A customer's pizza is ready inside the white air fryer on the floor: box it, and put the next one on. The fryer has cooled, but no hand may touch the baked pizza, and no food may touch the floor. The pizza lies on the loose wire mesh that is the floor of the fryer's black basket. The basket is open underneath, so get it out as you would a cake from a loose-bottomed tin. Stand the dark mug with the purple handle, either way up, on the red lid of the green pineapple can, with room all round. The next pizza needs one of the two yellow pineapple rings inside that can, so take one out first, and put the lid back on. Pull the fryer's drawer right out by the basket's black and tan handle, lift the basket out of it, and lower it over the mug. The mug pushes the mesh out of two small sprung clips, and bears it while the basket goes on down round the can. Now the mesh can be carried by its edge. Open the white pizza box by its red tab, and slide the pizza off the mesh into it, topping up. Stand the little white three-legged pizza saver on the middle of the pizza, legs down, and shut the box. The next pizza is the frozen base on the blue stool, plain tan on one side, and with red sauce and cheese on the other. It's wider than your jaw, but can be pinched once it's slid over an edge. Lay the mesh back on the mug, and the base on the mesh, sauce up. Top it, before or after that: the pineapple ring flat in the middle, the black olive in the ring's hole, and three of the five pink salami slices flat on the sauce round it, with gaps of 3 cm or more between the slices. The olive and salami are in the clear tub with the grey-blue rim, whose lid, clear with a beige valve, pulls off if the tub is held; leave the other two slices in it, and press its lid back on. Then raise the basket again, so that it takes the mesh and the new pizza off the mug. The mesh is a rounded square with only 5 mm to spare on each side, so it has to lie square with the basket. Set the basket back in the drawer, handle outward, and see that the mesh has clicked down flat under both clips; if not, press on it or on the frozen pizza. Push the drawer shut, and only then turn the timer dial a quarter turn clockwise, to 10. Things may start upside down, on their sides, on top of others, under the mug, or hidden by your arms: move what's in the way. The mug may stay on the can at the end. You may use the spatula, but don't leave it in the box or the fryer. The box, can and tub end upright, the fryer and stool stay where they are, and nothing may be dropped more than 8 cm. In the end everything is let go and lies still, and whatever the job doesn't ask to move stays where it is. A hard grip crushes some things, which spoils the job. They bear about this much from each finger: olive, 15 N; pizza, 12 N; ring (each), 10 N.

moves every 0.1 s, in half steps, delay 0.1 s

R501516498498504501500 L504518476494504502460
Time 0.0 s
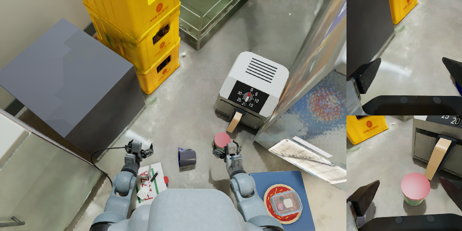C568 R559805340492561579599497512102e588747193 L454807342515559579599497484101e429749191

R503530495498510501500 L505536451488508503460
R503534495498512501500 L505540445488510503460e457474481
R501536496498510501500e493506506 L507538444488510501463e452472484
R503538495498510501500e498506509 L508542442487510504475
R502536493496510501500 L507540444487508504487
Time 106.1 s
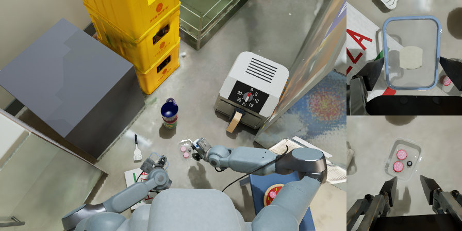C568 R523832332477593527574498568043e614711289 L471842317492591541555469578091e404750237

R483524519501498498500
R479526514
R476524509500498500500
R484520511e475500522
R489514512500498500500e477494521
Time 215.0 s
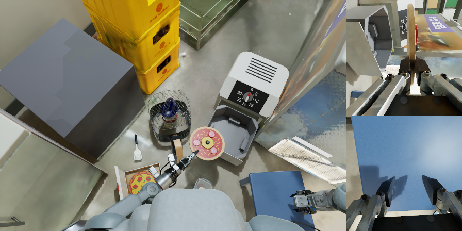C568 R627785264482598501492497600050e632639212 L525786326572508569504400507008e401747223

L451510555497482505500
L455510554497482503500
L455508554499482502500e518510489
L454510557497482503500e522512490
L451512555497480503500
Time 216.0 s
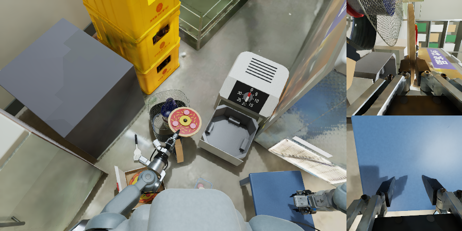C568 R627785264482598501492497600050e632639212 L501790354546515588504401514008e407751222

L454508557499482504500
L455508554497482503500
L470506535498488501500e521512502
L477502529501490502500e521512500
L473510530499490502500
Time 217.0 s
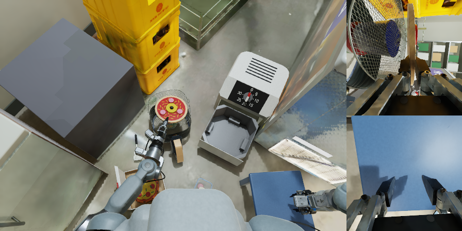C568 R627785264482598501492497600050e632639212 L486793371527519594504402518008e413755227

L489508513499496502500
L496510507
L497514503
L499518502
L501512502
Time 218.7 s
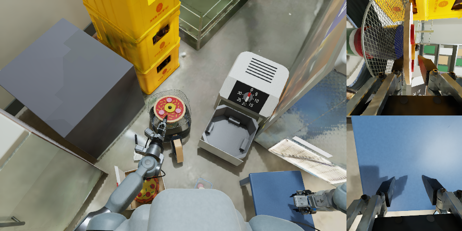C568 R627785264482598501492497600050e632639212 L484797373524528593506404527027e414755229

L502498506481500505500
L501502504479500506509
L501500504481500505509
L499502504481500505506
L499504504479500506500
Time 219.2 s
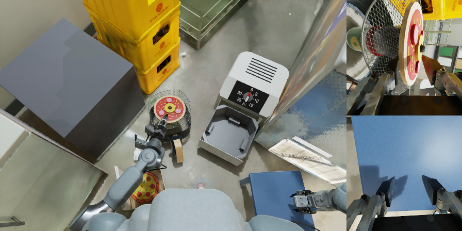C568 R627785264482598501492497600050e632639212 L484800374522547585511412545039e412755236

L499502504481500505500
L499502504483500505500e510504526
L496502495488500503500e507502510
L497496490
L494498485
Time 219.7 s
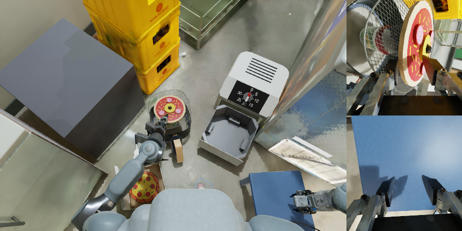C568 R627785264482598501492497600050e632639212 L485801373521559578515420558039e413755241

L490502480
L488500480
L490500478
L490500478
L489502476
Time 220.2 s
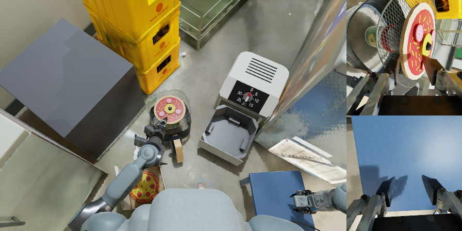C568 R627785264482598501492497600050e632639212 L483801368521560578515420558039e410754237

L486486473
L486472466
L487458462
L488452458502498499500e484488459
L491470476e496496470
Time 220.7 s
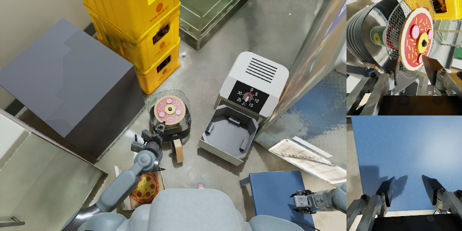C568 R627785264482598501492497600050e632639212 L481795360520559578515419557039e406751232

L497492490
L498502499
L497502497
L497502497
L498504499
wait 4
R470500504500502506505 L490498474502500501540
R441502511499504513505 L481496449503500503540
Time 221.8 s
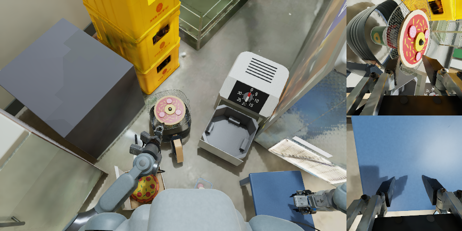C568 R626785264481598501492497600050e633639213 L480792357520559579514419557045e405750228

R425504513500504515500 L482496435503500503528
R451502510500502508500 L490492457502500501509e496488449
R453502509500502508500 L489496455e501488444
R439504513501504510500 L485492446502498501500
R425504513502504514500 L482494435505498503500
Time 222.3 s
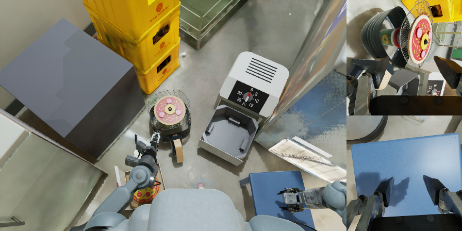C568 R611786266472596502496497600054e634642214 L475791345517557580515418555078e402746215

R450502508501504510500 L491496455
R452502507500504508500e506504515 L489498455e499476446
R439504511501504510500e507508519 L481490447502500501500e500468434
R426504509500504515500 L482494435502498501500
R452502505500502508500 L490496457
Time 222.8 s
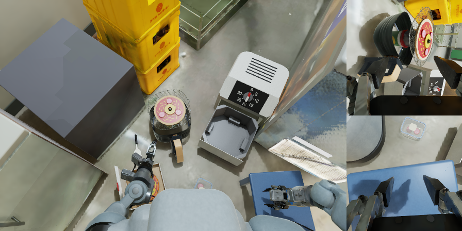C568 R595787269462592504501496600054e636645217 L470790331516555582516417553078e399738200

R454504505500502508500 L489498455502500501500
R438506509499504511500 L481492447e501454437
R426506510499504513500 L481498433501500504500e507446427
R452504507500502508500 L488496456
R454508505500502508500 L488498456500498500500
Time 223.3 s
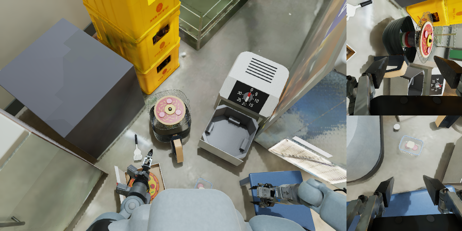C568 R580788271454588505504496600054e639651220 L466789319514554583518416551078e398726187

R441514506500502508500 L480492445504498501500
R426516504499500511500 L480496431503500503500e509430437
R457508502498500509500 L489500455e521458450
R461514501500498506500 L488498456
R449524502500496506500 L481492447504498501500
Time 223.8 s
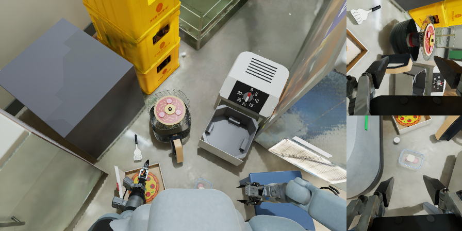C568 R567791273447585505504497600054e641659225 L462788306512552585519415549078e399714175

R432526501498494509500 L479498431503498503500e514428453
R438532501500492506500 L478500429e521428450
R442538502499492504500 L478500429501498502500
R444538499499492504500 L477500432503498503500
R446542499499488504500 L478502429
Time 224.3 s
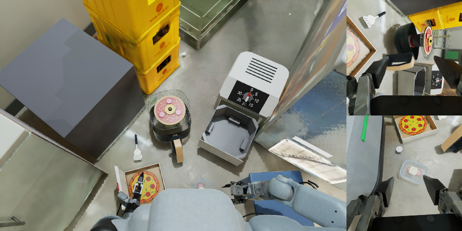C568 R551799274442581501498497600054e644674233 L457786291510548587520413546078e401697166

R447546496499486502500 L476502430501498504500e528432467
R449548496499486502500 L476500430e536436465
R470530496499492502500 L485504454
R474534497500492500500 L486502456501498502500
R465548495499486498500 L483494449
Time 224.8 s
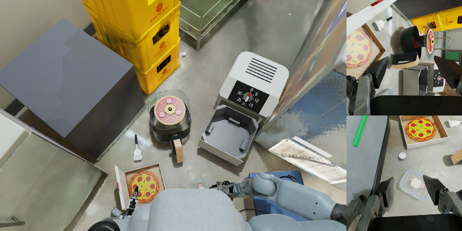C568 R538808273440580495487497599054e642692241 L452785276508547588521413544078e406683160

R452554491498482501500e476586525 L479504431501498504500
R472538497499490498500e482558511 L485502454e525468485
R473538499499492498500 L493506477e521484488
R462548496500484500500
R451554495500482500500
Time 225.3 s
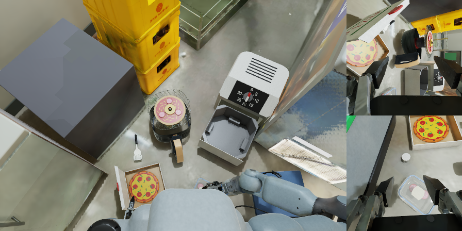C568 R528819272441580487474497597054e637707247 L448785266506546589522413543078e409676158

R473538499500490500500
R475538499500490500500
R466550497499484498500
R453550497498484501500
R471538502500490500500
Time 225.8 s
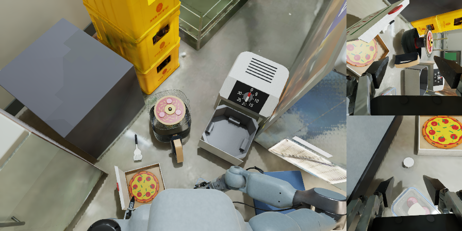C568 R517830270443579478461497592054e628721255 L448785266506545589522413543078e410676158

R482534501501490498500
R481532499499490498500
R477526500500492500500
R488524501500494500500
R489520499500494500500
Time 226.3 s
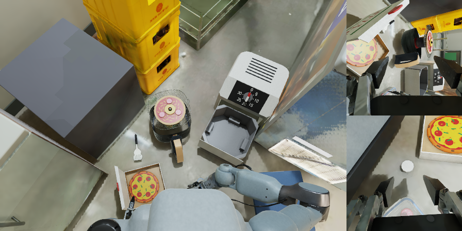C568 R510837270445579474453497588054e621730260 L448785266506545589522413543078e410676158

R492518500
R492514500499496498500
R494512500
R494512502500496500500e489514499
R496514501 Le509498495
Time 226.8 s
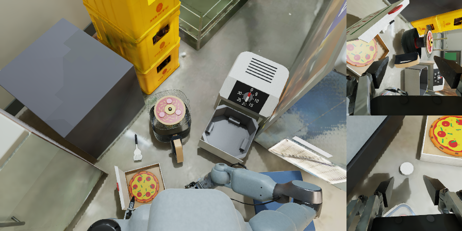C568 R507841270446579471450497586054e617733262 L448785266506545589522413543078e410675158

R496510501 Le509498495
R500504500
hold
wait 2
R488522489
R476544480
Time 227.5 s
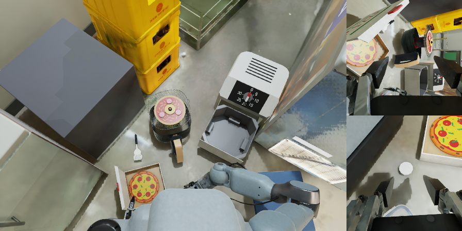C568 R506843270446579471449497586054e615735262 L448785266506545589522412543078e411675157

R469550471
R475548476
R481538483
R486530487
R489524491
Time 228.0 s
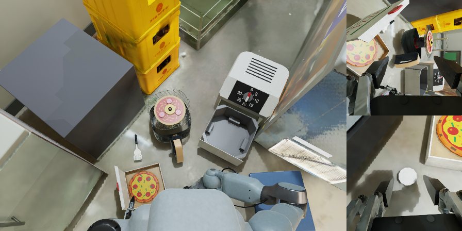C568 R499853265446579471449497586054e608742261 L448785266506545589522413543078e411675157

R489522491
R494514493
R501506496
R502502499500500500495
R502500499500498500495
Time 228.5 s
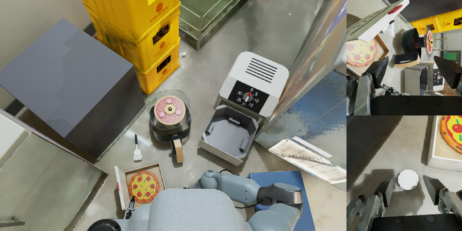C568 R497856263446579471449497586054e605744261 L448785266506545589522413543078e411675157

R502502499500500500492
R501502502502500499492
R500500500502500499492
R501500498500500500492
R502500499500500500492
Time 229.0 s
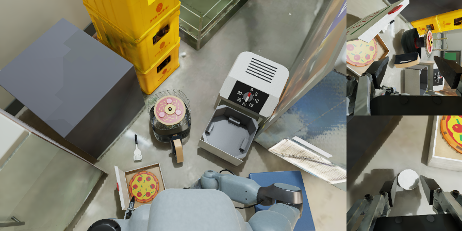C568 R497856263446579471449497586042e605744261 L448785266506545589522413543078e411675157

R502500499500500500492
R500500500500500500492
R500500500500500500495
R500500500500500500495
R500500500500500500495
